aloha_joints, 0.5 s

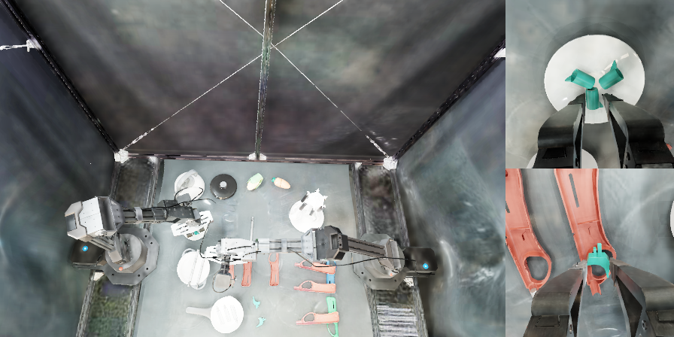R joints 0 52 -42 -1 80 -85, -1 102 25, -1 0 -100, 8 100 0, 21. L joints 23 -1 49 2 43 -93, 98 234 21, 0 1 -100, 41 -91 0, 17. Camera -206 45 1264, 42 -2 -91, 2 -100 3
[0.398, -0.025, 0.861, 0.039, 0.750, -1.618, 0.28, 0.003, 0.904, -0.726, -0.014, 1.391, -1.477, 0.34]

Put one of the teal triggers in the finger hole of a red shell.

[0.396, -0.026, 0.865, 0.039, 0.746, -1.619, 0.02, 0.003, 0.906, -0.726, -0.014, 1.392, -1.477, 0.55]
